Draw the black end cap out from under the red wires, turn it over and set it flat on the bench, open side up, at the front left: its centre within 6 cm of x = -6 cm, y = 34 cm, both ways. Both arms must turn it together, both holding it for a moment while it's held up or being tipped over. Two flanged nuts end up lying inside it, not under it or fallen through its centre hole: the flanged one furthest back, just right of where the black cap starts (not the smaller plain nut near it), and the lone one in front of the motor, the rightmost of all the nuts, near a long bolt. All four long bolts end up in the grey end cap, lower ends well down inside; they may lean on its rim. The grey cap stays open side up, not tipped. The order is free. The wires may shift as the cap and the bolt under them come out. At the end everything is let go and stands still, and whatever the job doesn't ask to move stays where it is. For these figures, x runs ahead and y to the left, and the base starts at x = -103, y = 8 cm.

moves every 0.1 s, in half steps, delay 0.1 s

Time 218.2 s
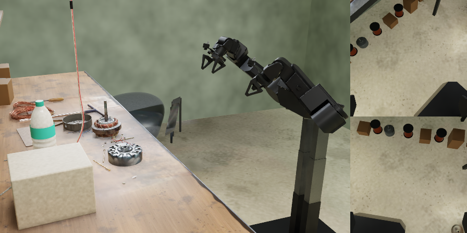C520 R546627786445579471454500589099e604615865 L584627687440574530544500590099e656626617

R502492494 L498498495
R502492494 L498498495
R502494494 L498500495
R504494495 L498498495
R504494495 L498498495
R504494495 L498500495
R504496495 L498498495
R504496495 L498498495
R504496495 L498500495
R504496495 L498498495
R504496495 L498500495
R501496496 L498500495
L498498495
L498500495
L498500495
L498498495 B505501500
L498500495 B510503500
L498500495 B514504500
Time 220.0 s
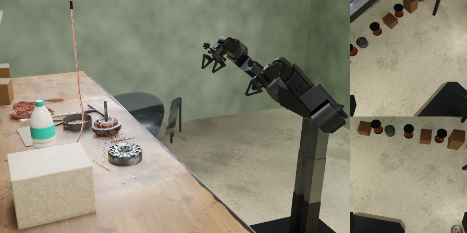C520 R546626786445578471453500588099e603615864 L584627686440574530544500590099e655626616

L498498495 B518505500
L498498495 B519507500
L498498495 B520507500
L498498495 B519508500
L498500495 B519507500
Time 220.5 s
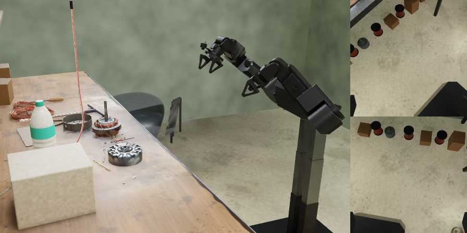C520 R541626783445578471453500588099e599615861 L579627683440574530544500590099e650626614

L498498495 B519507500
L499498496 B519507500
B519508500
B519508500
B519508500
